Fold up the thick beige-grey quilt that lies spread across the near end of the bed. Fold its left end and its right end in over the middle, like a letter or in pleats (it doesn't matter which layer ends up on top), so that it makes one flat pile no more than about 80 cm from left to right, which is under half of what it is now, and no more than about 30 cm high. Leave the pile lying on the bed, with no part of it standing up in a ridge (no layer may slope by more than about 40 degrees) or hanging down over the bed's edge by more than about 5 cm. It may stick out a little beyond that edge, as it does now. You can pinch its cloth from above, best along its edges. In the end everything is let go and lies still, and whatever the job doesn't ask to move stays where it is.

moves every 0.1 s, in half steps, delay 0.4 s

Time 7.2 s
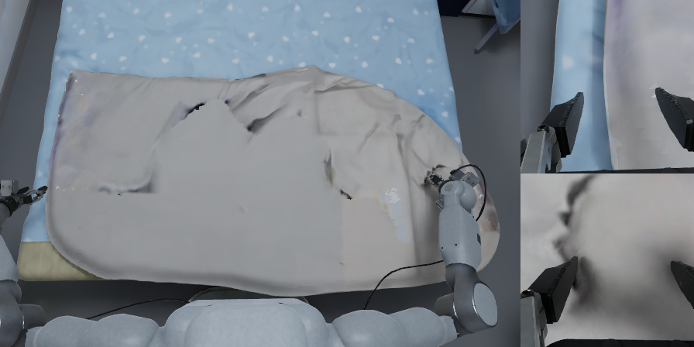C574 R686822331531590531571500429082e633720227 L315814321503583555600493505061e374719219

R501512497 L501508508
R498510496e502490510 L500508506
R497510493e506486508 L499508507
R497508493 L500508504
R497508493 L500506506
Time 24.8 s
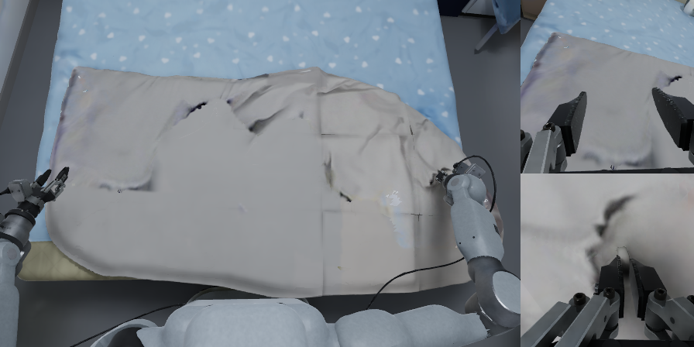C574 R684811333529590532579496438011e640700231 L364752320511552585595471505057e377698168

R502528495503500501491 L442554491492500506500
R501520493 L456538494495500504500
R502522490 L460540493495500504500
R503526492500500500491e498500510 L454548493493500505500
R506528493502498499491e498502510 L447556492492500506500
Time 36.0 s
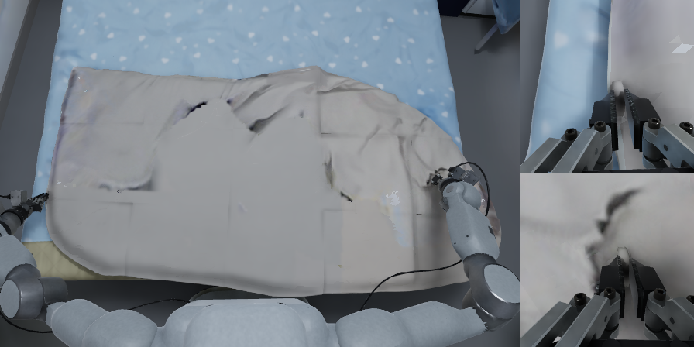C574 R684819334527589537580501440010e639701234 L314829318504580560599489507009e381726233

R508506488 L502500495
R508506488 L501502497
R508508488 L500504496
R508508488 L500506496
R508506488 L501506497
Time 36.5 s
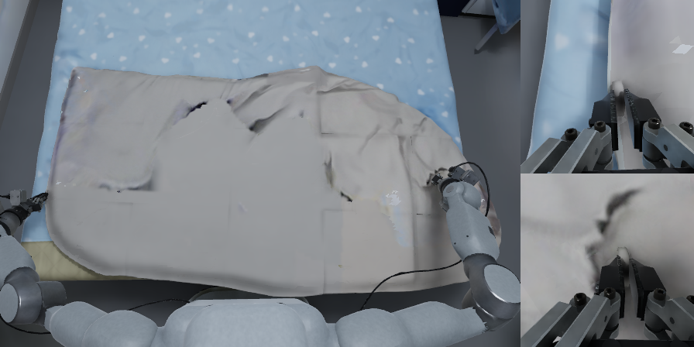C574 R684819334527589537580501440010e639701234 L314829318504580560599489508009e380727231

R508506488 L500506496
R508508488 L500506496
R508508488 L501506497
R508506488 L501506497
R505508487 L506492493
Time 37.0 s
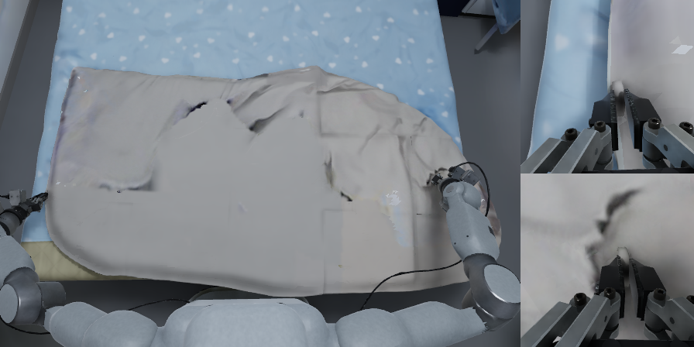C574 R684819334527589537580501440010e639701233 L314828318504580560599489507009e380726229

R503510486 L511480491
R502510484 L512470493499502503493
R499512483 L511472495
R499514481 L511480495
R499516481 L512484497500502500493
R496516480 L513486499
R496516480 L511486500
R496516480 L511488500
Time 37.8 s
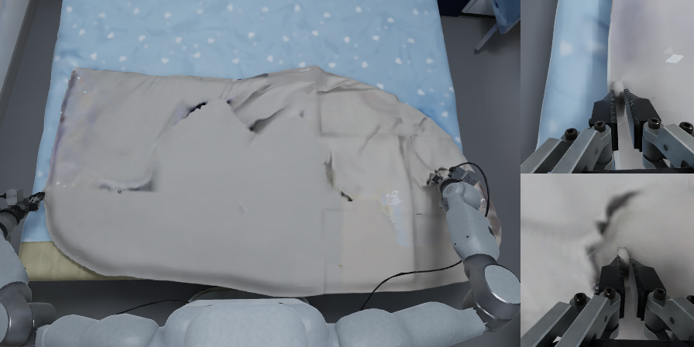C574 R684818334527588538580501440010e639701233 L315822317502580560599491509009e377725218

R494518481 L512488502500502500493
R493518479 L512488502
R494518481 L512486502
R494516481 L510492502
R492516482 L510496502
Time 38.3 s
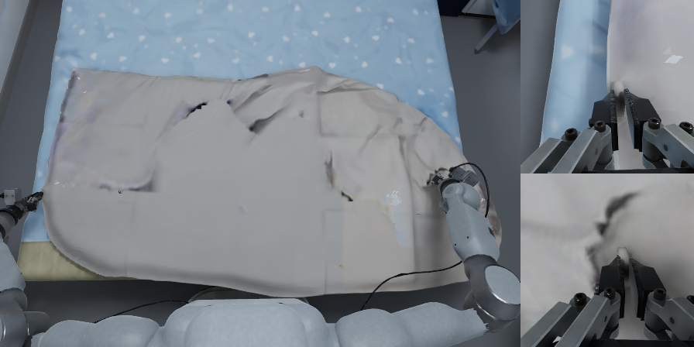C574 R684818334528588539580501440010e639701233 L315819316501580560599492509009e375723214

R492516482 L508498503
R492518482 L508498503
R492518482 L508500503
R493518483 L508500503
R493518483 L508500503
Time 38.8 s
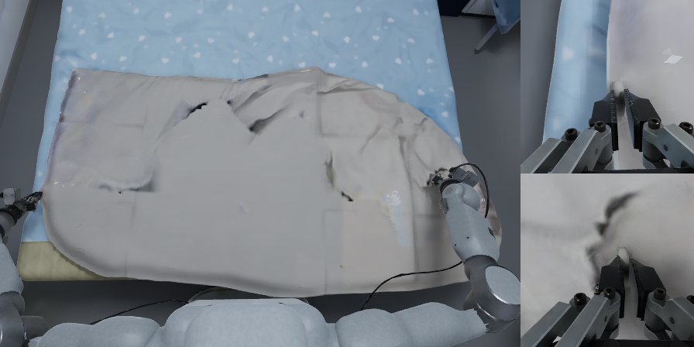C574 R684818334528588538580501440010e639701233 L315817316501580560599493508008e375722211

R493518483 L508500503
R493516483 L508500503
R493516483 L508500503
R493516483 L508500503
R493514483 L504490505
R494514485 L502482504
R494514485 L504462505502502495493
R494514485 L509446505504502494493
R492514486 L515430505504502494493
R492514486 L521420504
R493514488 L528416504503502497493
R493514488 L531418502502502495493
R493512488 L536420503502504495493
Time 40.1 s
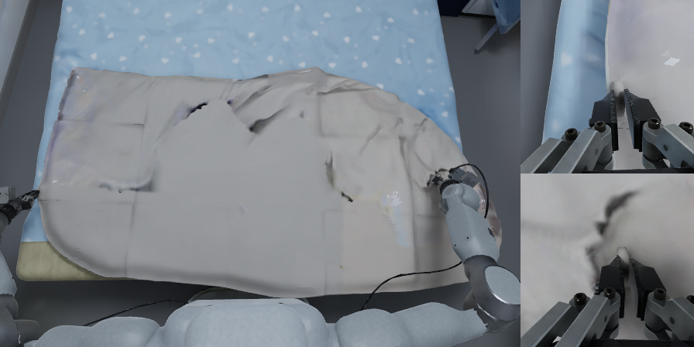C574 R684818334528588538580501440010e639701233 L316810316504580560599489508008e373718209

R493512488 L540424503503504497493e484430466
R493512488 L546426502503504497493e487434464
R493512488 L551428503501504497493
R493512488 L555430503503504497493
R493512488 L559430506505504496493
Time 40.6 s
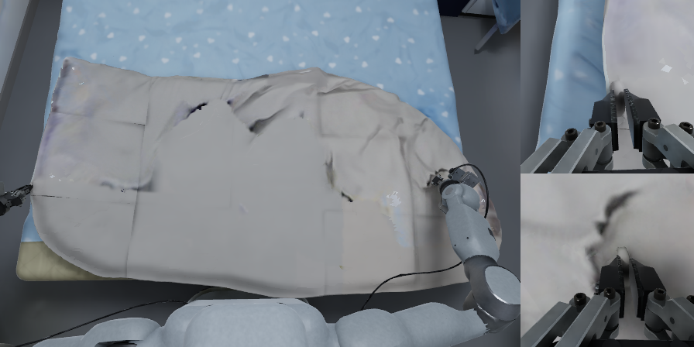C574 R684818333528588538580501440010e639701233 L322790316507578562598484508008e369707199

R493512488 L561432505505504496493e507490465
R493512488 L563432506e503480466
R494512490 L567436505
R494510490 L571438505
R494510490 L573444504503506503493
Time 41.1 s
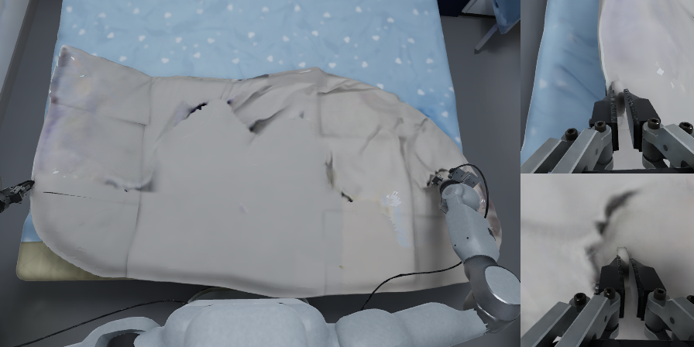C574 R684819333528588538580500439010e639701233 L334774316511577563598481506008e369700189

R494510492 L575448504502506504493
R494510492 L576452505502504504493e501450480
R494510492 L573458504502504504493
R494510492 L554470504
R494508492 L554472504502504504493
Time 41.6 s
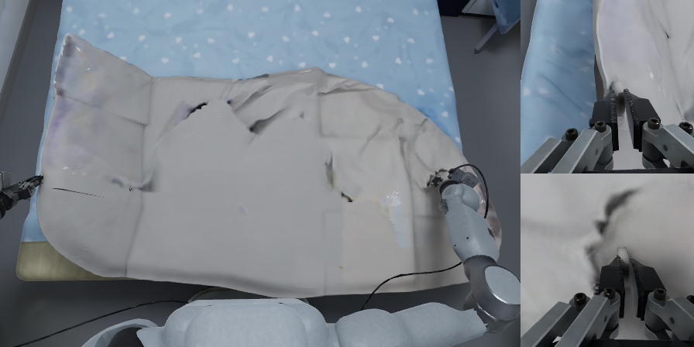C574 R684819333528588538580500439010e639701233 L349760316511576564598481506008e370691182

R494508492 L560468503502502506493e502470490
R494508492 L556474505
R494508492 L556478505502504504493
R495508493 L562474504
R495508493 L558476504e500482500
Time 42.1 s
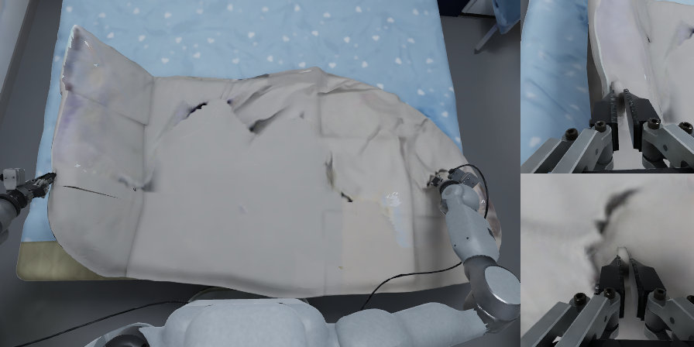C574 R684819333528588537580500439010e639701233 L363751316509576564599484505008e371684178

R495508493 L556480505502506504493
R495508493 L562478504502504506493
R495508493 L558480504
R495508493 L559482506
R495508493 L561484507502500504493
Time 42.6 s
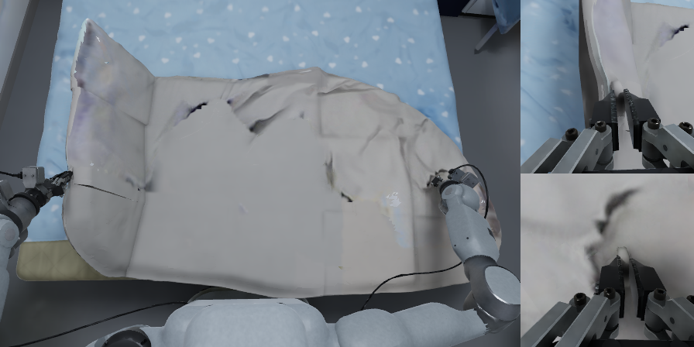C574 R684819333528588537580500439010e639701233 L376747316509576564599486503008e371680176

R495508493 L557486507
R495508493 L559488506502504504493
R495508493 L552488506502502506493
R495508493 L559488506502504504493
R495508493 L535490507
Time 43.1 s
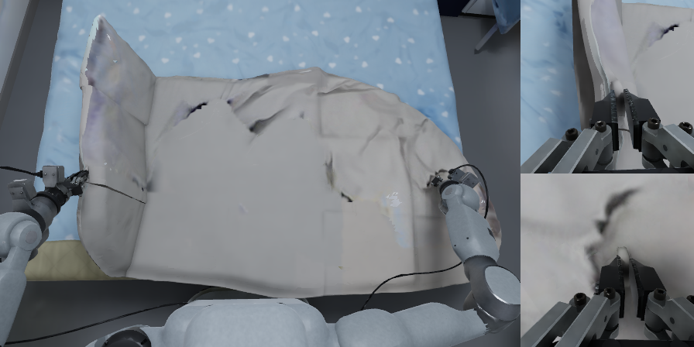C574 R684819333528588537580500440010e639701233 L390744316508577564599488502008e371680177

R496506495 L526492506503502503493
R496506495 L525492507
R496506495 L530494505503502503494
R496506495 L524496505
R496506495 L519498505
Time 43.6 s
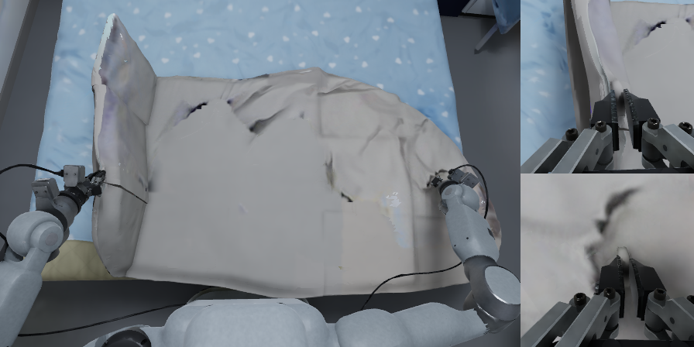C574 R684819333528589537580500440010e639701233 L400743316506577564600491501008e370680180

R496506495 L518498506501500502494
R496506495 L517496504
R496506495 L518496506
R496506495 L513496505502500504494
R496506495 L507494506
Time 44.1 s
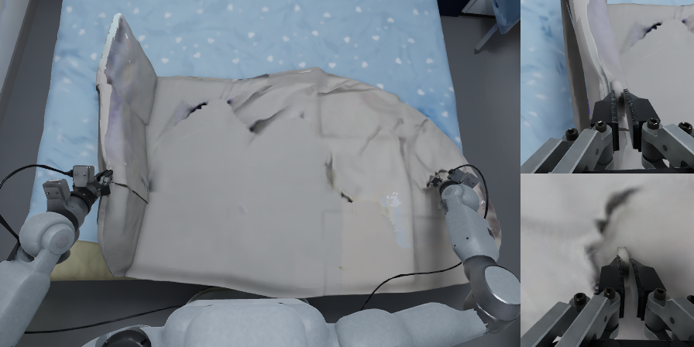C574 R684819332528589537580500440010e639701233 L405743317505576564600493500008e369680182

R496506495 L504494505
R496506495 L498494505
R496504495 L498494505
R497504497 L498494505
R497506497 L498494505
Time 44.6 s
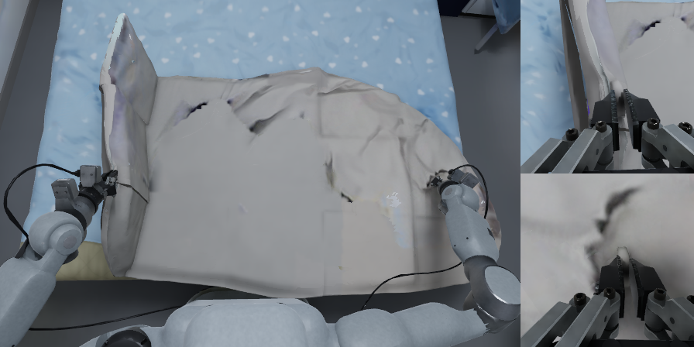C574 R684819332528589537580500440010e639701233 L409743317504577564600494500008e368680184

R497506497 L498494505
R497504497 L500496504
R497504497 L499498503
R497504497
R497504497
R497504497
R497504497
R497504497 L510506492500500515494
R497504497 L521512483500498530494
R497504497 L550516479499502533494
R497502497 L563520478497502534494
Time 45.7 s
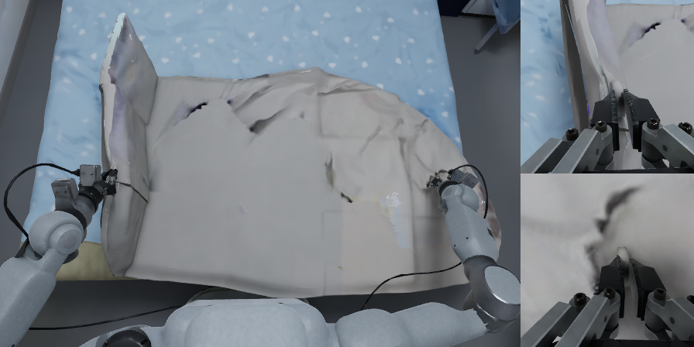C574 R684820332528589537580500440010e639701233 L408743317504576564600495500008e368680186

R497502497 L567522483495502535494
R497502497 L571526484495504535494
R497504499 L568530487495504535494
R497504499 L566532488493504535494
R497504499 L558530489493502535495e641266766
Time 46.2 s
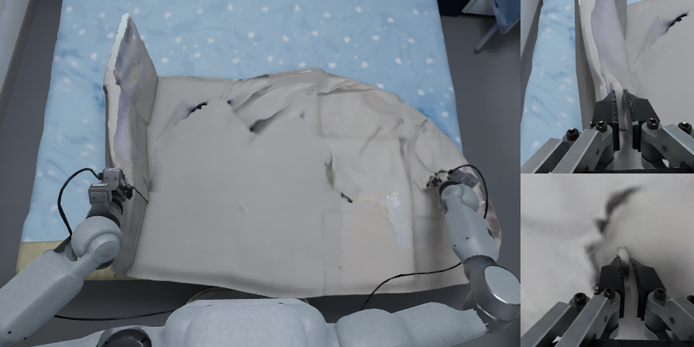C574 R684820332528589537580500440010e639701233 L414743316480573566597523505007e366679202

R497502499 L527514493497498549500e749186787
R497502499 L486498497501494549525e742220718
R497502499 L447478507506492545525e698292622
R497502499 L455474512507496527540e618392544
L490496502501500508526
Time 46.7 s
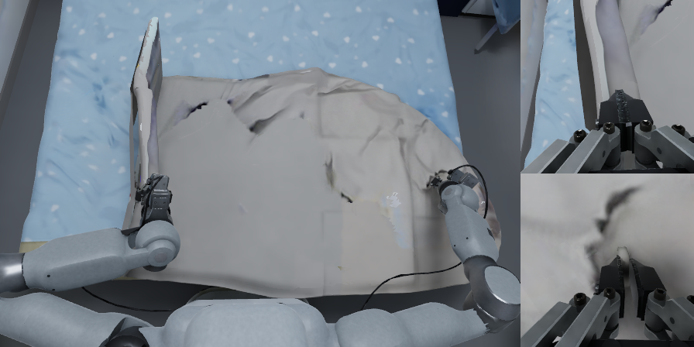C574 R684820332528589537580500440010e639701233 L435751314470571564592539500000e374672244

L503508497497500503536
L505512496497500503525e554476521
L509520496496498500533e558470519
L507524497492498497521
L502518499493498499513
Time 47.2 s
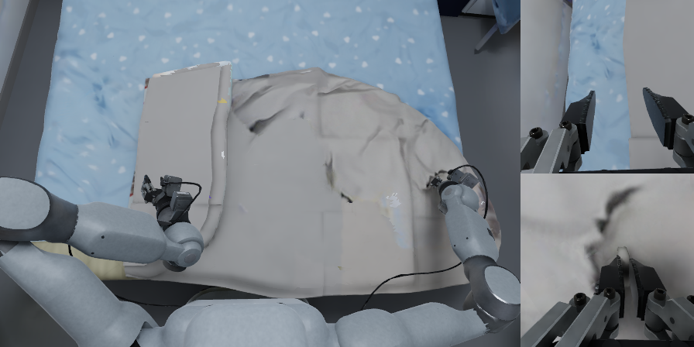C574 R684820332528589537580500440010e639701233 L434749314455562564583556503046e406638271

L501518497493498499517e536478503
L505520496492498497515e547470504
L500514500495498498511
L496510500
L496512495e522490502
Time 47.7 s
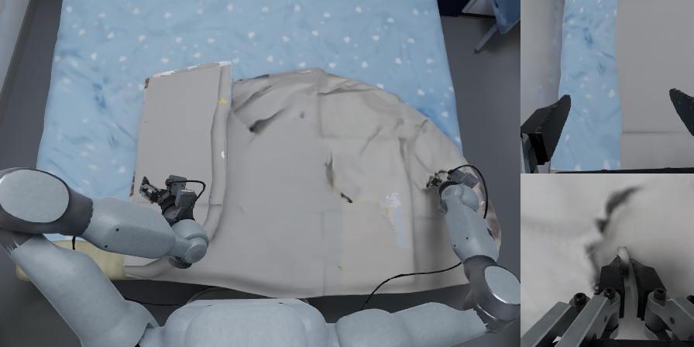C574 R684820332528589537580500440010e639701233 L437754314456566561584554502084e413635274

L500516494495498498500e523488503
L498514496493498499500
L497512499494498500500
L498512496
L498508494
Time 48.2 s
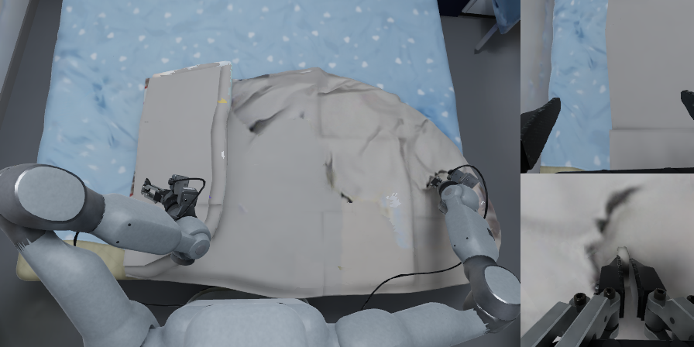C574 R684820332528589537580500440010e639701233 L439757314458569559586551501097e420631275

L496506495
L496504495
L496504495
L496502495
L494502496
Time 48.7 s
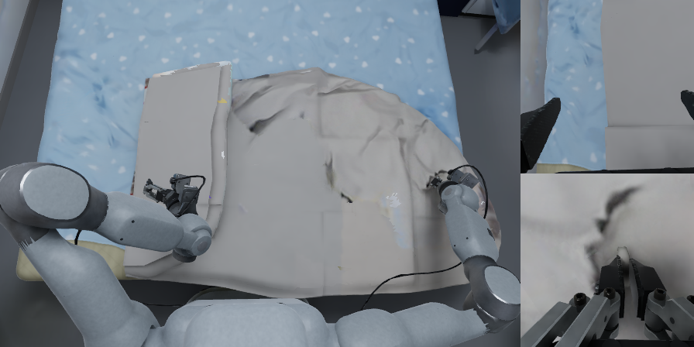C574 R684820332528589537580500440010e639701233 L440759314459571557587550501097e421631276

L496502495
L497502497
L497502497
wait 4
R496486500 L482500494497500493500
R492470501497502499491 L464498487495502489500
R486450504496500500491 L440494481494500485500
R482440509 L432496476491502484500
R482444514500500500491 L435492479494500485500
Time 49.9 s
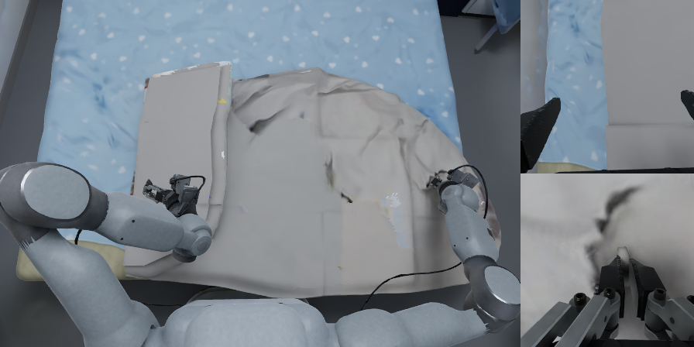C574 R684820332528589536580500440010e639701232 L439760314459572556587550500097e419631274

R481434521 L440492481495500487500
R475420523503500503491 L441494483495500487500
R472410527506498504491 L439494482495500487500
R475432530508498503491 L454494489498498490500
R473434529510498502491 L453492491498498490500
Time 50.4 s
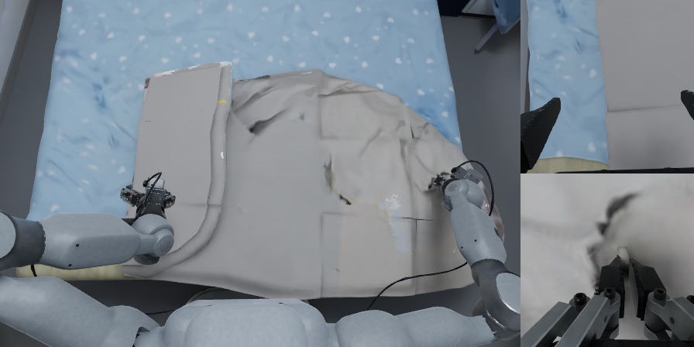C574 R682810329530590531579494439010e641695229 L426760309471580552592538494097e400625253

R468424528510500504491 L449494487495502487500
R463412531511498506491 L434492486495500487500
R471434529510498504491 L449492493499498492500e493494440
R467434529512498502491 L457492496500498494500e494496455
R461424525513498501491 L466496492496500491500
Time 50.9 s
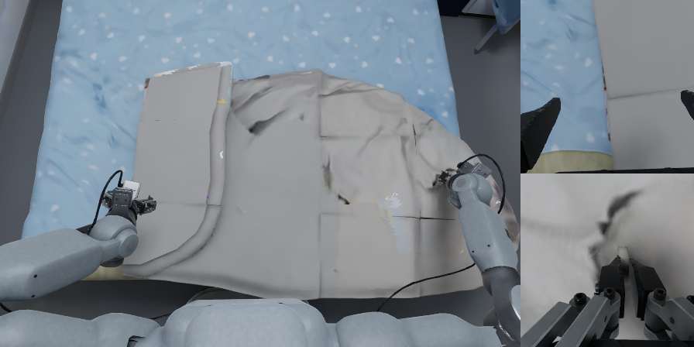C574 R679796329529591530579495439010e643689224 L415760304482586548596526489097e390622231

R453412528514498503491 L454494493497500493500
R461436527512498504491 L464494497
R457440527510498504491 L472496496498498496500
R447434524510498504491 L481496497
R435424527511496506491 L473494498498500496500
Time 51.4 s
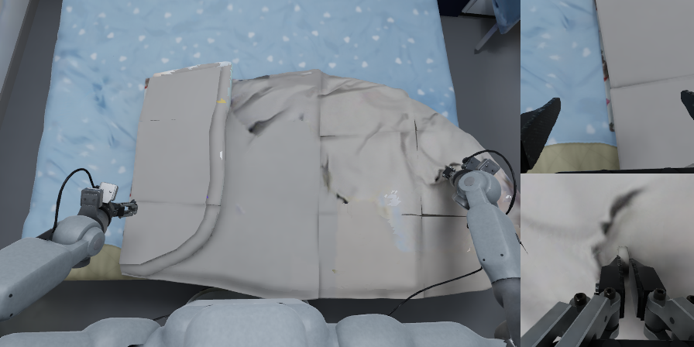C574 R673781329529590534579498438010e643683217 L405759301491589544598516487097e390619217

R445446525509496505491 L482496499
R438452523508496508491 L486496504
R422448521506496510491 L497496503
R410442522507496512491 L499496503
R422460521506494510491 L499498503
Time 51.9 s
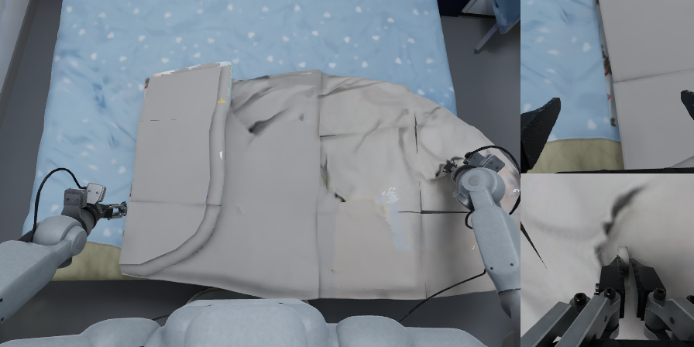C574 R667768330528588537578501438010e644680213 L400759299495590542598512487097e391618214

R421466520506494510491
R410468518508496514491
R393464518507494517491
R407478515504494516491
R400484515505492517491
